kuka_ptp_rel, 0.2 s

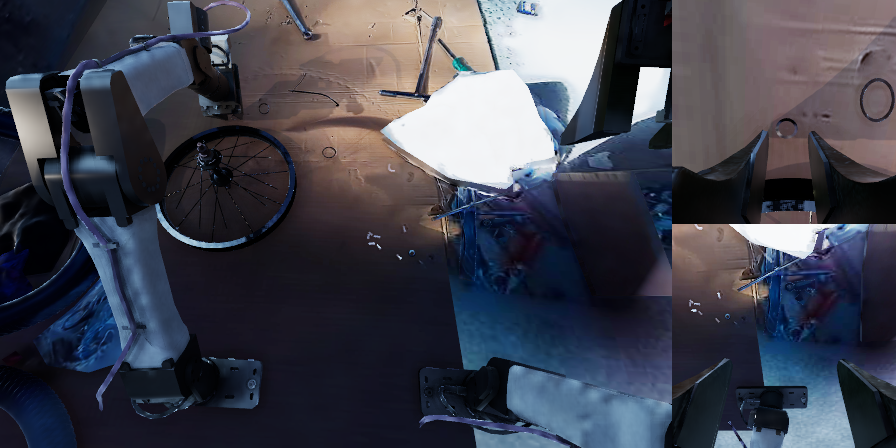R joints -12 85 112 -88 -6 -9, 274 -276 312, 49 0 -87, -2 -100 -2, 87. L joints 5 137 109 -29 0 0, 560 275 19, 55 4 -84, 8 -100 0, 32. Camera 59 0 559, 39 3 -92, 4 -100 -1

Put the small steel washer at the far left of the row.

L: PTP_REL {A1 0.00, A2 0.29, A3 0.77, A4 -0.69, A5 0.02, A6 0.01}
L: GRIP(31.8)
